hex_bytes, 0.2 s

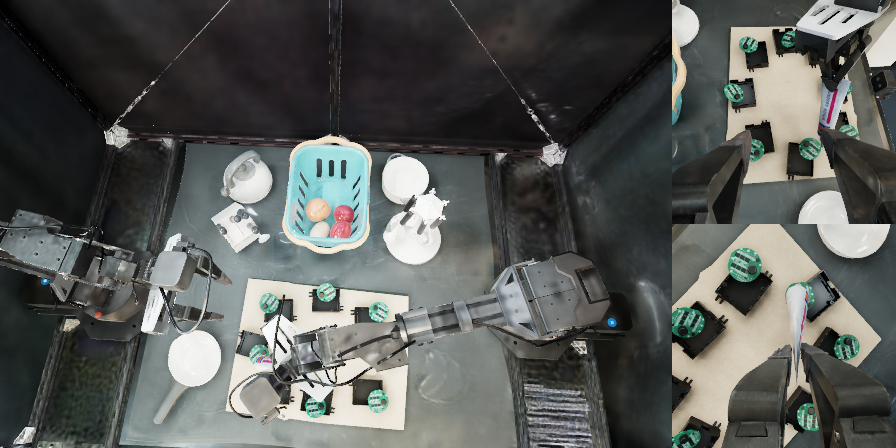R -92 777 20, -43 90 -8, -63 -23 74, 5. L -184 672 115, 73 67 -14, -12 -8 -99, 50. Camera 959, 1 94 34, 100 -1 0

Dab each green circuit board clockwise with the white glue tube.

7BC8508178057EC7CCFFF800800800800800800333
